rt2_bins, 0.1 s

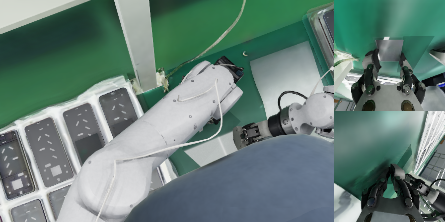R 234 -182 10, 9 70 -71, 15 69 71, 0. L 335 -129 14, 2 0 -100, -91 -42 -2, 52. Camera 188 24 1068, 17 -7 -98, -38 -93 0

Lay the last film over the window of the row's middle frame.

0 128 128 128 128 128 128 255 128 128 128 128 128 128 153
